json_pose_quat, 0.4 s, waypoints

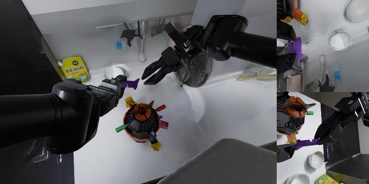R 523 -51 264, -5 79 -61, 100 0 -8, 25. L 528 39 260, 65 -42 -64, 52 -37 77, 29. Camera 143 81 766, 54 -15 -83, -26 -97 0
{"right": {"position": [0.523, -0.051, 0.264], "rotation": [0.337, -0.647, -0.623, -0.284], "gripper": 0.025}, "left": {"position": [0.528, 0.039, 0.260], "rotation": [0.371, 0.801, 0.422, 0.209], "gripper": 0.029}}

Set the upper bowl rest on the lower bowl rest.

{"right": {"position": [0.523, -0.052, 0.263], "rotation": [0.337, -0.646, -0.623, -0.283], "gripper": 0.024}, "left": {"position": [0.523, 0.033, 0.261], "rotation": [0.358, 0.825, 0.373, 0.228], "gripper": 0.000}}
